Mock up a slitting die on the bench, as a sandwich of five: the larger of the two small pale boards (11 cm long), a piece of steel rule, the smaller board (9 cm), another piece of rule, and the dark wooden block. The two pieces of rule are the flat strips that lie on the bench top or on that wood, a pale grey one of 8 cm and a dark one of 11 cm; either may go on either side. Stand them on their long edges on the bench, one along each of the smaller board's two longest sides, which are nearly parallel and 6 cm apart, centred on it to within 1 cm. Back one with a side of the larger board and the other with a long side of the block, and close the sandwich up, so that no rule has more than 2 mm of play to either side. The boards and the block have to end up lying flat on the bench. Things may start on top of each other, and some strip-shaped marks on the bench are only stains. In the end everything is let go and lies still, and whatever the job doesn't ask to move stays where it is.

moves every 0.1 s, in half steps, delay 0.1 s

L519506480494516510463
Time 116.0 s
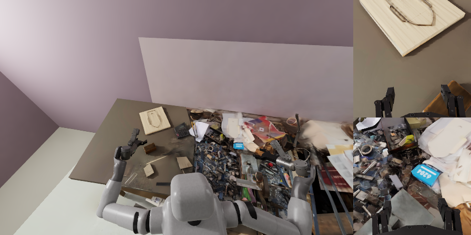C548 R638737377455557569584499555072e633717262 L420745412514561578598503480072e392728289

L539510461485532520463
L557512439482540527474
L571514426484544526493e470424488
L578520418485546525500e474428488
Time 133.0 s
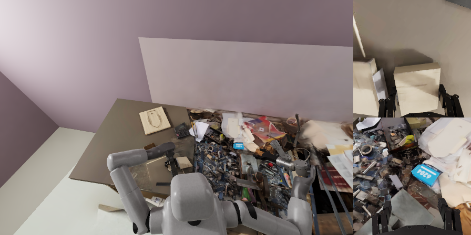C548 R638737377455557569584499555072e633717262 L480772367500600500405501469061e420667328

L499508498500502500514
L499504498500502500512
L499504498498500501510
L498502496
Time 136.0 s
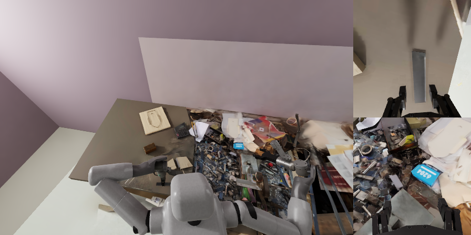C548 R638737377455557569584499555072e633717262 L469766335500600495498495400036e401669312

hold
hold
L498504501
L497510499
L496514495503500501500
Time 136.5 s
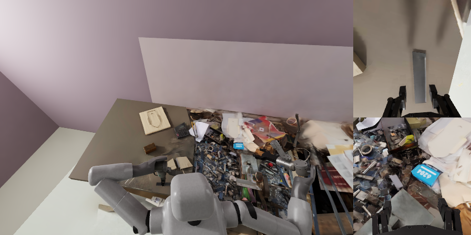C548 R638737377455557569584499555072e633717262 L468766335500600496498496400036e401669312

L497516495e508480498
L499514494503502501500e513472498
L491510500
L493512495503500501500
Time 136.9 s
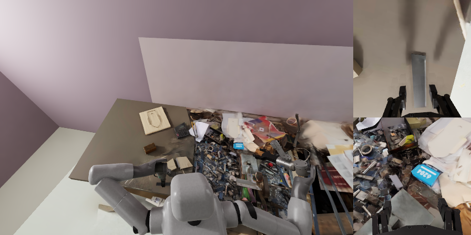C548 R638737377455557569584499555072e633717262 L468769334500600498498498400036e402668312

L496514495
L497516493502500499500e506488499
L497512495e509482500
L496508500
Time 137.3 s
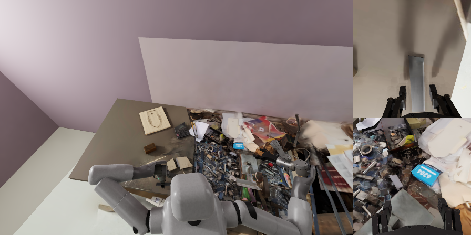C548 R638737377455557569584499555072e633717262 L467772333500600500498500400036e402668312

L498508501
L499510498
L499510498
L500510500e510492506
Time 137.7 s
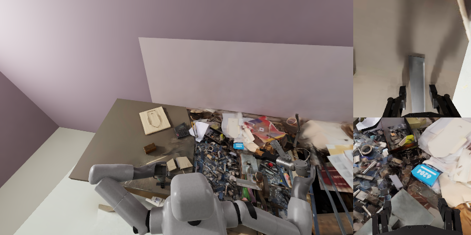C548 R638737377455557569584499555072e633717262 L467773333500600500498500400036e403667312

L500510500e510490506
L500500500
L500500500
hold
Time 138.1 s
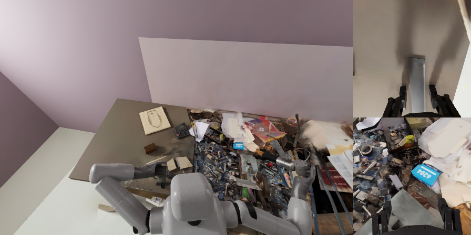C548 R638737377455557569584499555072e633717262 L467774333500600500498500400035e404666313

hold
hold
L501502502503500501494
L498506501503502501494
L499504498500502500488
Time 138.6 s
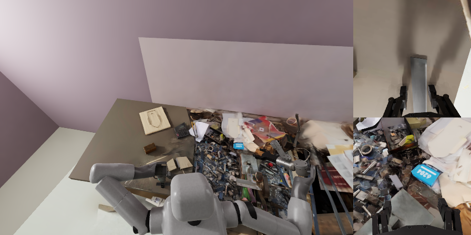C548 R638737377455557569584499555072e633717262 L467774334500600501497501400031e404666313

L499504498500500500488
L499502498500500500488
L499500498500500500488
L499500498500500500494
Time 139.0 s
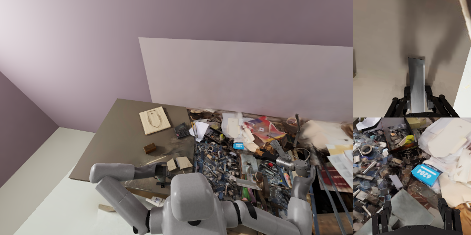C548 R638737377455557569584499555072e633717262 L467774334500600501497501400022e404666313

L500490500495504498494
L498478501491508495494
L498468523498518492504
L497468535503526488500
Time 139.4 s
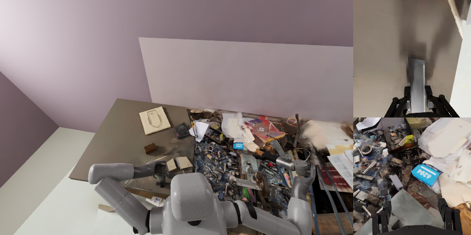C548 R638737377455557569584499555072e633717262 L468771334504600496488497401022e403664310

L495474549511538486500e466514461
L494480556518548482500e453536458
L501488553524556480500
L497490555526560481500
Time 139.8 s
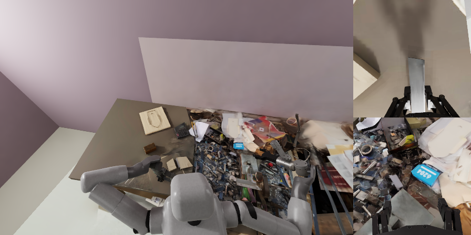C548 R638737377455557569584499555072e633717262 L467767344516599505454512412022e396667302

L496494555529560482500e453562454
L493498559531558481500e452576456
L498504552528554480500
L497504555530552479500
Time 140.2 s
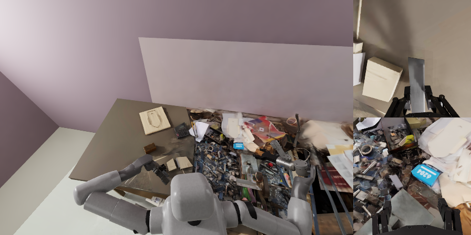C548 R638737377455557569584499555072e633717262 L467766356533593516424536446022e389677294

L497504544524548477500e481554478
L494504534518544478500e485554487
L497502521509522487500
L495502509
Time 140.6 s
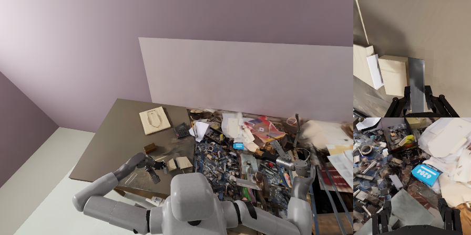C548 R638737377455557569584499555072e633717262 L467767363550585516418552476022e386685291

hold
L499498503
L502498504
L500498504
L499498503
hold
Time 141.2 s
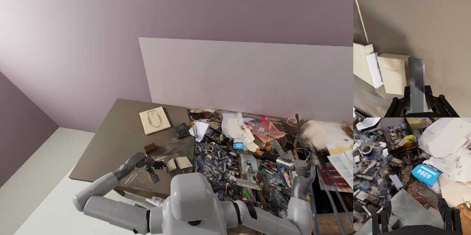C548 R638737377455557569584499555072e633717262 L467767363550585516418552475022e386686290

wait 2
L505500502506500488500
L510500502508500476500
L509506500507500468500
L510508502507500463500
